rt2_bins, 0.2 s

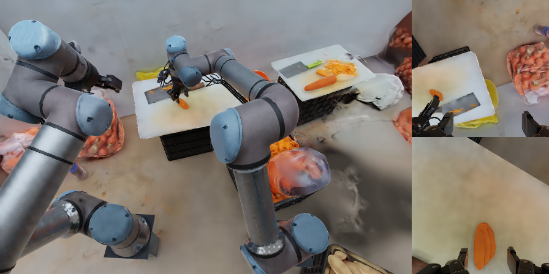R 608 155 501, 6 3 -100, -74 67 -3, 54. L 381 365 778, 47 1 -89, 1 100 2, 88. Camera -134 13 1310, 54 2 -84, 4 -100 1

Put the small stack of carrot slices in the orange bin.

0 129 128 120 128 128 128 97 128 128 128 128 128 128 0
